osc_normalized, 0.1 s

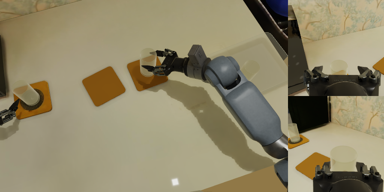R 601 -27 164, 57 68 -47, 77 -64 0, 62. L 539 488 181, 83 -30 -47, -34 -94 0, 89. Camera 128 82 976, 38 -8 -92, -20 -98 0

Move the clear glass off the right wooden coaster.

[-0.075, 0.011, -0.020, -0.013, -0.017, -0.001, 0.04, 0.000, 0.000, 0.000, 0.000, 0.000, 0.000, -0.75]
